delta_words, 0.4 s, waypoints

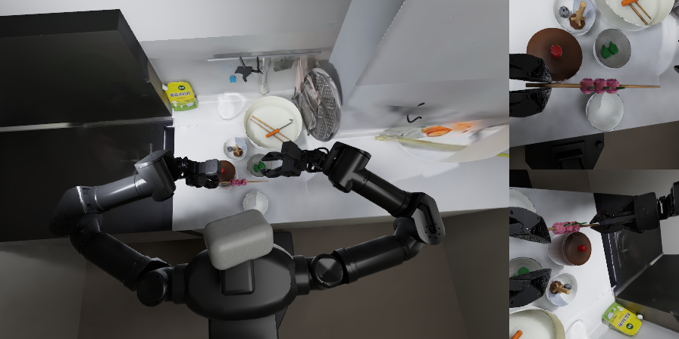R 23 952 308, -74 65 17, 21 -1 98, 37. L -162 1025 259, 40 91 2, 2 1 -100, 6. Camera 1219, -1 96 29, 100 1 0

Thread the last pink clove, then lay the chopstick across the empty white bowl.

R right 103 down 52 away 3 tipnear 1 cw 22 tipright 1 open 1 L right 55 down 66 near 46 tipnear 1 cw 5 close 6
